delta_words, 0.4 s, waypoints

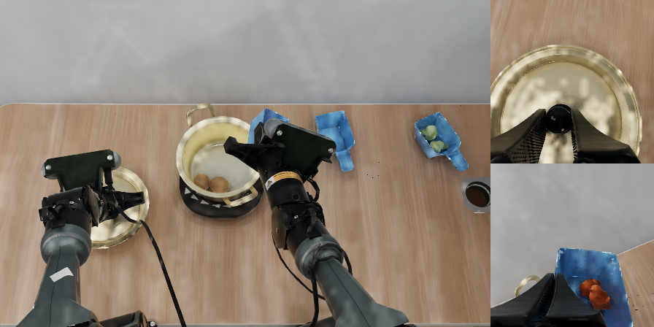R 29 802 452, -21 36 91, 84 54 -2, 1. L -257 898 363, -9 88 46, 98 0 18, 22. Camera 976, 0 90 44, 100 0 0

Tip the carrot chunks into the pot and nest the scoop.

R left 55 up 8 away 17 tipnear 3 cw 2 tipleft 10 close 1 L right 0 tipaway 0 close 22
